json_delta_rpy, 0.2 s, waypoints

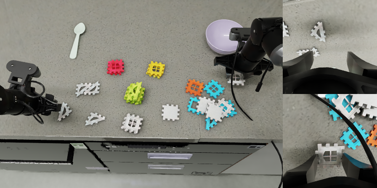R 404 -274 50, 8 7 -99, 6 99 8, 47. L 288 299 90, 43 -13 -89, 19 98 -5, 62. Camera 4 -5 715, 45 4 -89, 2 -100 -3

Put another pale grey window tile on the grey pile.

{"right": {"position": {"x": -24.7, "y": 57.0, "z": 8.5}, "rotation": {"roll": 0.0, "pitch": 0.2, "yaw": 11.9}, "grip": 0.02}, "left": {"position": {"x": -0.1, "y": 0.0, "z": 0.0}, "rotation": {"roll": -0.1, "pitch": 0.0, "yaw": 0.1}, "grip": 0.73}}
